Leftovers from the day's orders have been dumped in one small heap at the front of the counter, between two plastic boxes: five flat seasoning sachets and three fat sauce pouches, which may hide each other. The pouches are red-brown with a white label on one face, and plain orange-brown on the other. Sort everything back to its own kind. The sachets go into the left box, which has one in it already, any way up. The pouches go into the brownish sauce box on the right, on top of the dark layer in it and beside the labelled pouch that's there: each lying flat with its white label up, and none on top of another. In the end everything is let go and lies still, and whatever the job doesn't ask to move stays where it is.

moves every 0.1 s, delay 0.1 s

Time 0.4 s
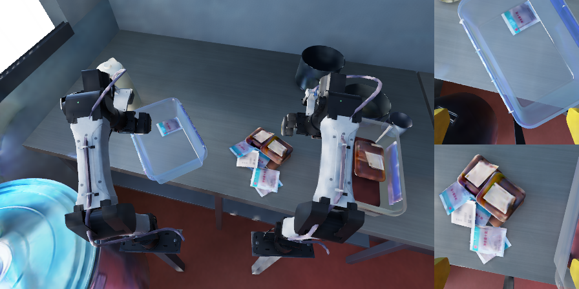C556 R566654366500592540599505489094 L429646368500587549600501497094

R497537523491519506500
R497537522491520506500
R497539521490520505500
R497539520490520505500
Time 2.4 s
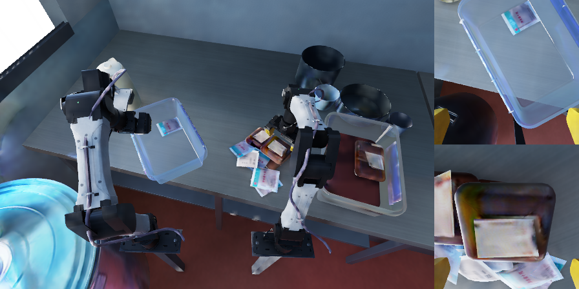C556 R562696386499600502572502431094 L429646368500587549600501497094

R498503499497502499500
R499501498
R499501498
R499501498
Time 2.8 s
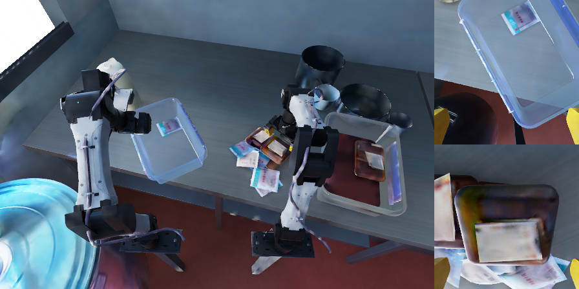C556 R561697387499600501571502430094 L429646368500587549600501497094

R499501498
R499501498
R500501498
R500501498
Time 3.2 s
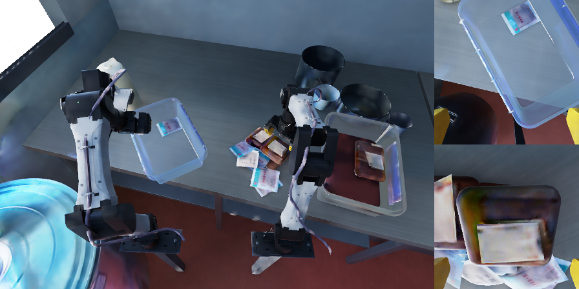C556 R561697387499600501571501429094 L429646368500587549600501497094

R500500498
hold
hold
hold
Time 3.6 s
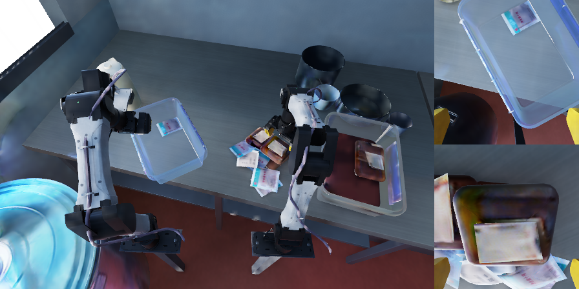C556 R561697387500600499571500429094 L429646368500587549600501497094

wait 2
R500512498
R500525496501499500500
R499537495
R500540498
R501530505504499500500
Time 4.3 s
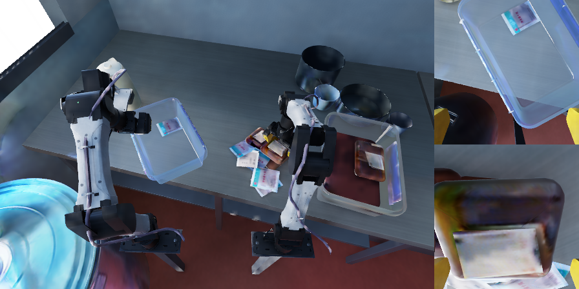C556 R561705383500600496571497429094 L429646368500587549600501497094

R501525508504499500500
R501519506503499500500
R501512503
R501506502
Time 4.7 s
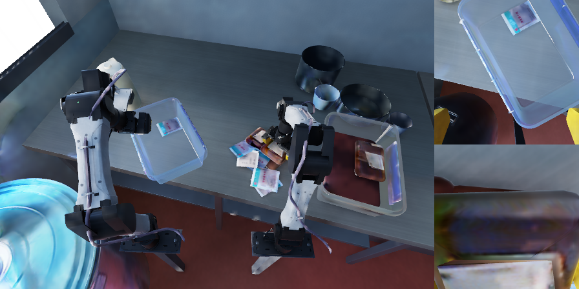C556 R561711385500600499571499429094 L429646368500587549600501497094

R500505500
R500504499500499500495
R500504498500499500495
R500504498500499500490
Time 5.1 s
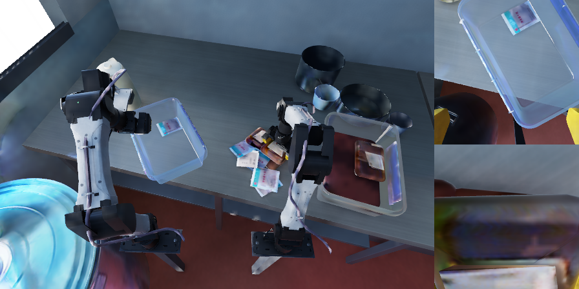C556 R561711385500600500571500429091 L429646368500587549600501497094

R500503498500499500490
R501500499500499500490
R501499500500500500490
R500499499500500500490
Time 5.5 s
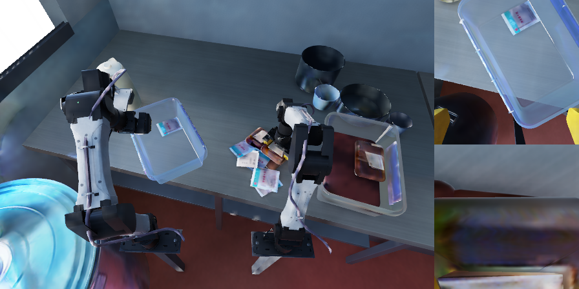C556 R561713386500600500571500430076 L429646368500587549600501497094

R500499499499500500490
R500483499499500500490
R500467499499500500490
R500451500500500500490
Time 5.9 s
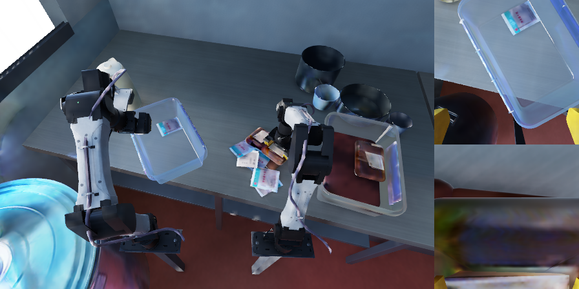C556 R561712385500600499571499430068 L429646368500587549600501497094

R501442503502500500490
R500454500502500500490
R500468496501500500495
R499480494501500500495
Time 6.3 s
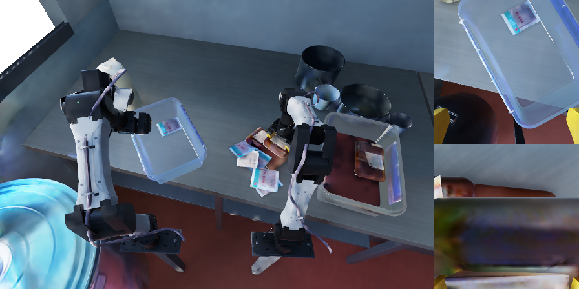C556 R561701387500600498571499430065 L429646368500587549600501497094

R500483496502500500495
R500483500504500500505
R500483502505500500500
R500484502504501500500
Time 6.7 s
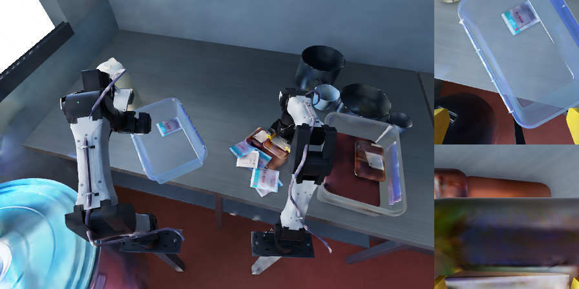C556 R561700385500600496572498430066 L429646368500587549600501497094

R500488503504501500500
R500494503
R500499502
hold
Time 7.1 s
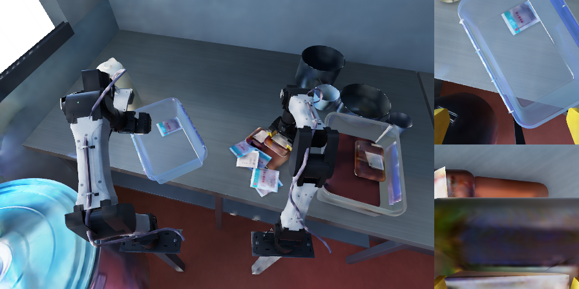C556 R561696385500600500572500430066 L429646368500587549600501497094

R500501502
R500501502
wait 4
R509489501501505500500 L508504502499502500500
R519478501502509499500 L516507504497505501500
R527468500503512498500 L522510506496506501500
R523475496502511498500 L516509506496504501500
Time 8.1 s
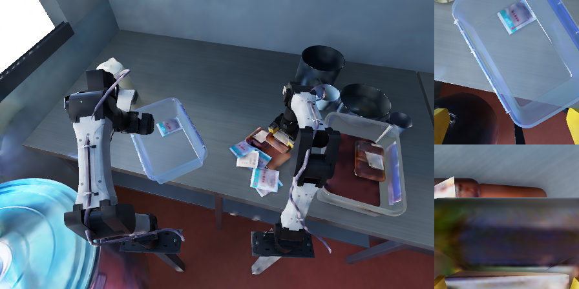C556 R564692387500600503568503427066 L433647369502588548600501493094

R523476492501511498500 L515510505496503501500
R524474491500512498500 L517511506496504501500
R529468494502514497500 L522512506496506501500
R536469495503517497500 L527514508495507501500
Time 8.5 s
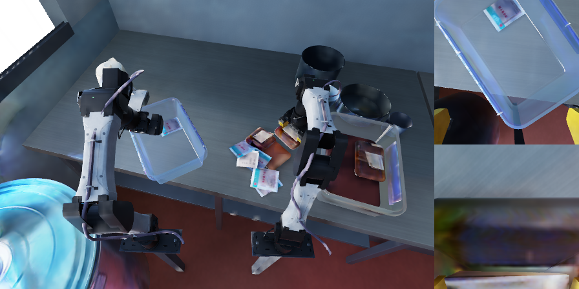C556 R571683388501600507558505419066 L439650370505590543599501487094

R540476493502519497500 L529515510495507501500
R530487492499515498500 L522512509496505501500
R532497494499517499500 L524513509496506501500
R536505496498518499500 L527514510496507501500
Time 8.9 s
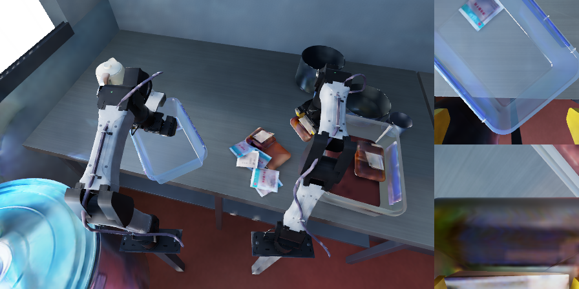C556 R583673387505599514542510410066 L449654373509592537597500477094

R542510498499521500500 L534516511495509501500
R548511500500523500500 L537517512494510500500
R548512501501524500500 L537515513495510499500
R547510503502523500500 L537512513496510499500
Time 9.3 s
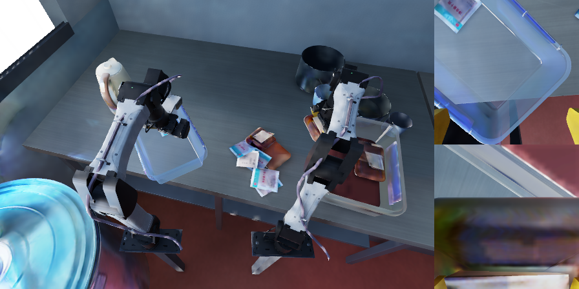C556 R595672386507599514522512403066 L459661375510595528594500466094

R547510505503523500500 L539509513497511498500
R548510506504523500500 L540509513497511497500
R547510505504523500500 L540510512497512496500
R547511505505523501500 L540511512496512496500
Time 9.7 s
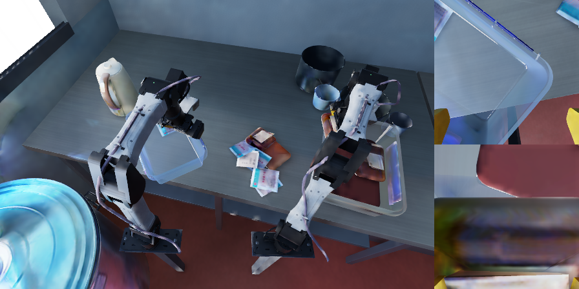C556 R610672387511598517498517401066 L471667379514597521589497455094

R543515506505523501500 L541512511496513496500
R539519506504522502500 L542512512496514496500
R528530506499515504500 L542512510496514496500
R520538507494509507500 L542512510496514496500
